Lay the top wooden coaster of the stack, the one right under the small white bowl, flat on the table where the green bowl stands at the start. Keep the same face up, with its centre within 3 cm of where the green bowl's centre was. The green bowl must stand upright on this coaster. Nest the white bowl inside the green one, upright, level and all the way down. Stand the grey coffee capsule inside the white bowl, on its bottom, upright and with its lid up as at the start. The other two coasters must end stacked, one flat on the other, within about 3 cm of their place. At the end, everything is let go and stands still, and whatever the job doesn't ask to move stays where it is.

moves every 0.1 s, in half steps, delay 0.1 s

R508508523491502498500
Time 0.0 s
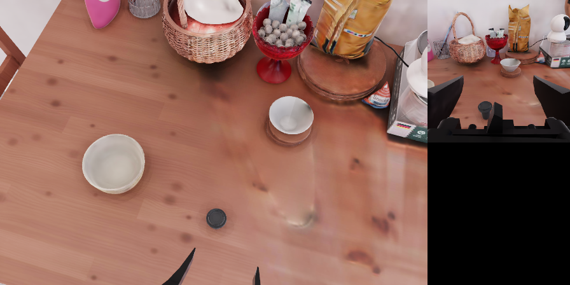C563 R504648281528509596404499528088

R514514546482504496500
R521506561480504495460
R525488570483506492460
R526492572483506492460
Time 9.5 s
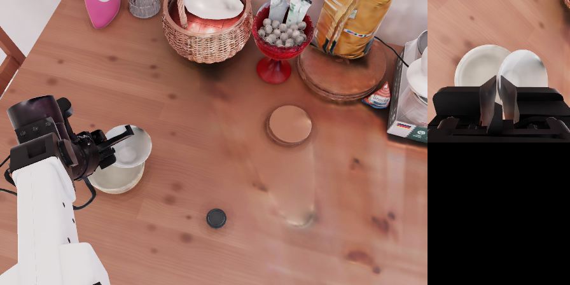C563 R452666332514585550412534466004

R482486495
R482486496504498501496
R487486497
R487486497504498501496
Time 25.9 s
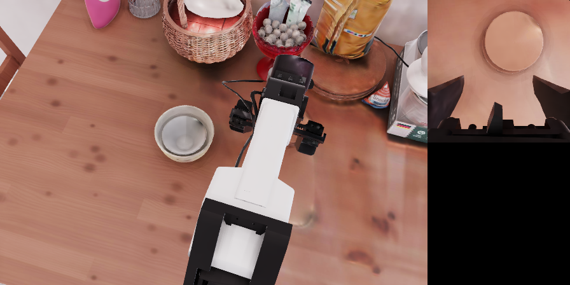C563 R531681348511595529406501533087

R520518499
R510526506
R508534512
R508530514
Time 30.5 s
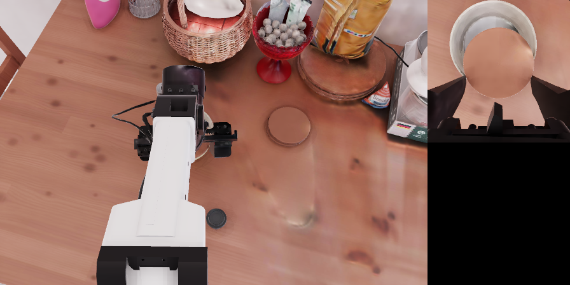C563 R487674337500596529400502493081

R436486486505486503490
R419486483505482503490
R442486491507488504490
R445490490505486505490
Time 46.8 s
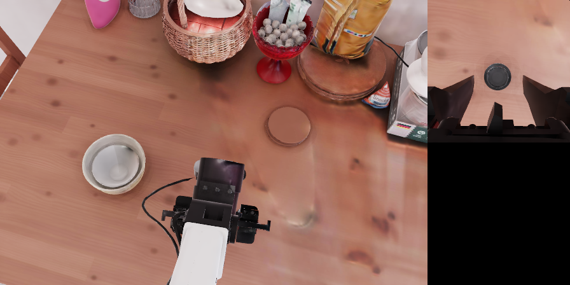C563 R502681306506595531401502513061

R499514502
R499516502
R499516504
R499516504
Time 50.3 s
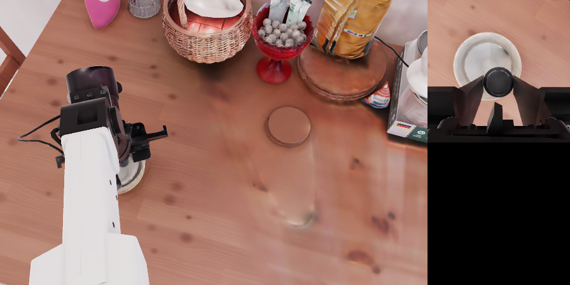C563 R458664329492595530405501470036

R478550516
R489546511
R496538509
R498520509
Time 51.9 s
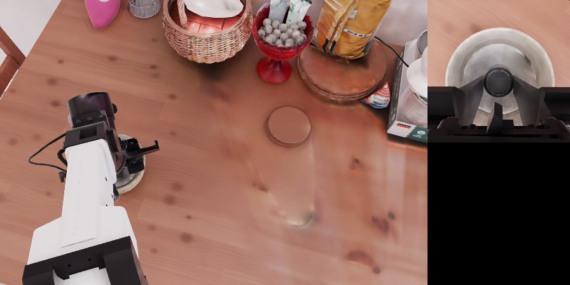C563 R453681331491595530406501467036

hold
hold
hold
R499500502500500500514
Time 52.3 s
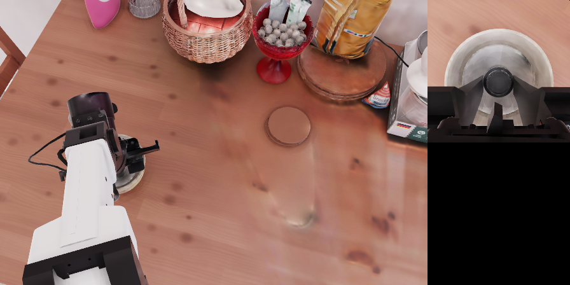C563 R453681331491595530405501468036

R501500502500500500509
R500500500500500500505
hold
hold
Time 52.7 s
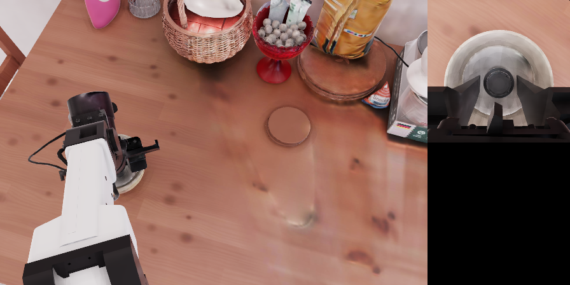C563 R453681332491595530405501468045

hold
R501474496
R504448491
R494422479502498501500
R485414467502494501500
R465440456502488501500
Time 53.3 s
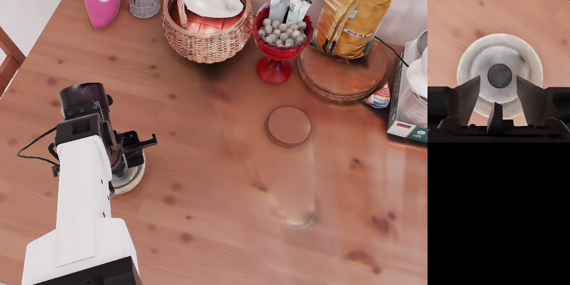C563 R453671329490594531406501467045

R452466451505484503500
R453484455505484503500
R449484458507482504540
R448482460510482506540
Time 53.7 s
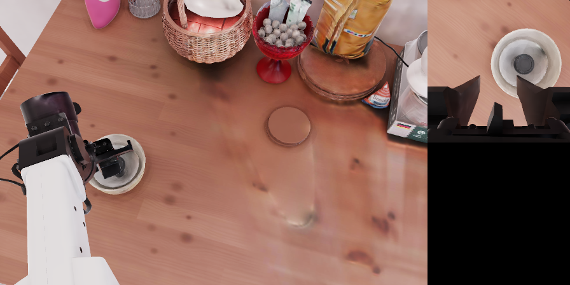C563 R444664321486593533409501458052

R450484462508484506529
R470488479505490505510
R474490482505492503500
R476490480505492503500
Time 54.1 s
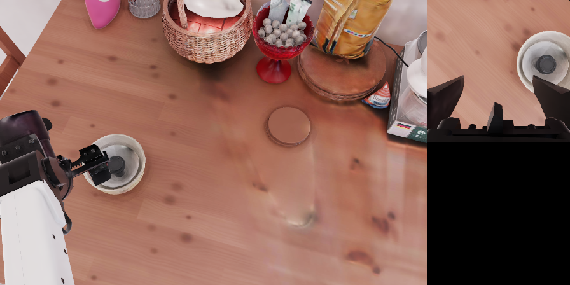C563 R436662315481592535413501450087

R474490480505492503500
R480490487505494503500
R485492490503494503500
R487492491
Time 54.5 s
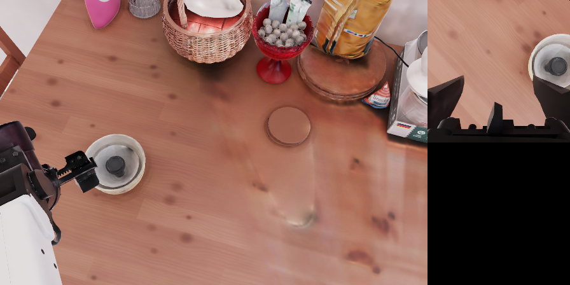C563 R432661311478591536416501446087

R487494489502496501500
R486494487502494501500
R487494491
R490494494
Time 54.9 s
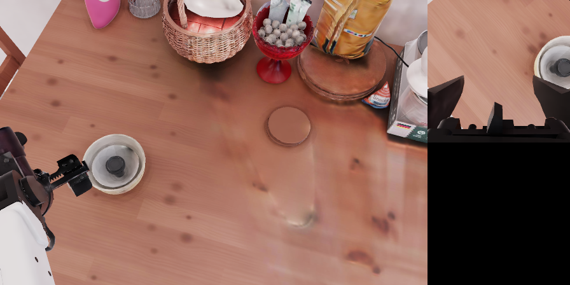C563 R430660309477590536417501444087

R495496497
R500496500
R500496500
R500496500
hold
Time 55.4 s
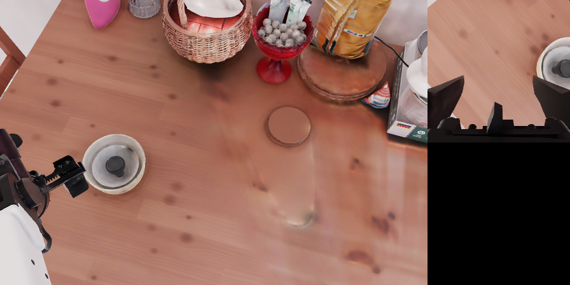C563 R429660309476590537418501443087

hold
hold
hold
hold
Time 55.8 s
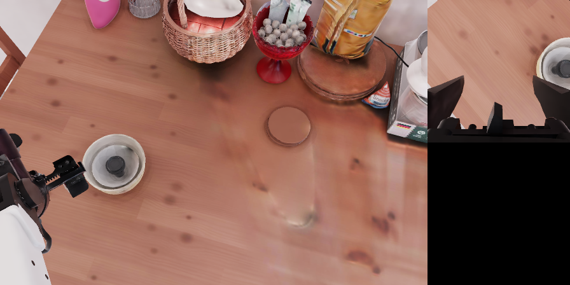C563 R429660309476590537418501443087

hold
hold
hold
hold
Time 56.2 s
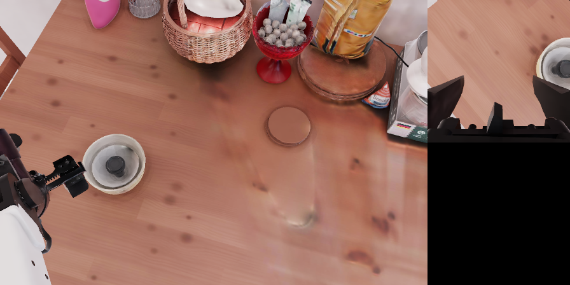C563 R429660309476590537417501444087

hold
hold
hold
hold
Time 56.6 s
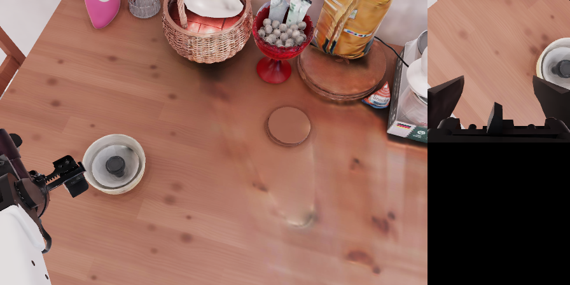C563 R429660309476590537417501444087

done
